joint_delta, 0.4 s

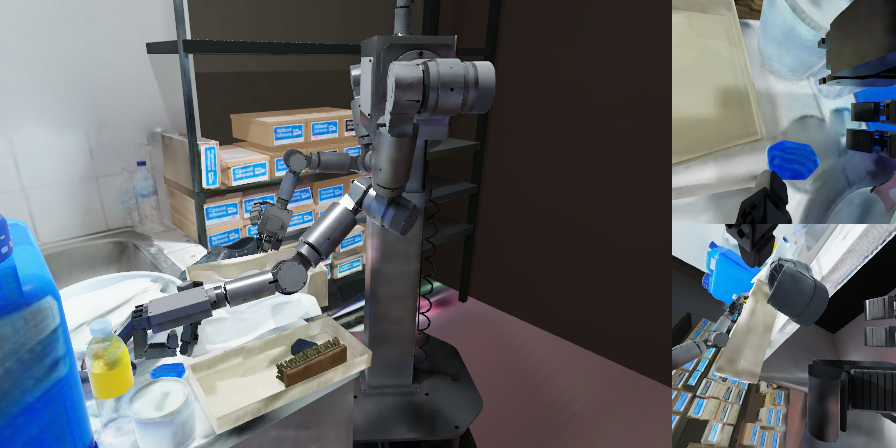R joints -98 105 -107 100 165 73 100, 399 -155 44, 22 98 0, 14 -3 99, 113, tips -60 -33 151, -97 -161 147, -73 -182 144, -6 -90 64. L joints -90 -117 -137 75 -124 -32 -16, 513 466 51, 3 -5 -100, 70 71 -2, 83, tips -58 66 139, -75 157 130, -54 186 130, -11 105 32. Torso joints 123. Base. Camera 223 1184 581, -5 -94 -34, -100 5 0

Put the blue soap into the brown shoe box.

R500500500500500500500501t500499500i500500500m500500500r500500500 L508518511494497489478503t500500500i500500500m500499500r500500500 B500500500
